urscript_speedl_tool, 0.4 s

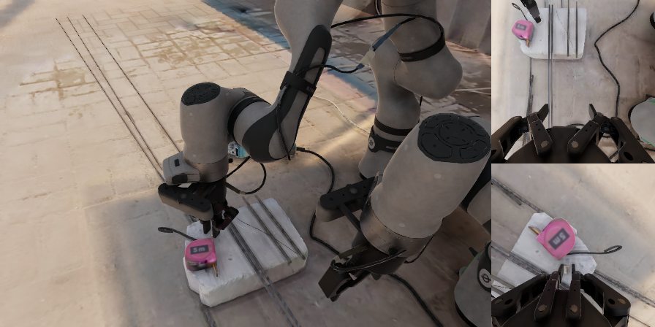R -79 645 609, -1 100 0, -87 -1 50, 22. L 182 551 390, -9 98 19, 90 0 44, 89. Camera 742, 0 60 80, 100 0 0

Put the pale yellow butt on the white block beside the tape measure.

speedl(in_tool([-0.211, 0.088, -0.069, 0.00, 0.00, 0.00]), a=5) # right
rq_move(192) # right
speedl(in_tool([0.000, 0.000, 0.000, 0.00, 0.00, 0.00]), a=5) # left
rq_move(1) # left
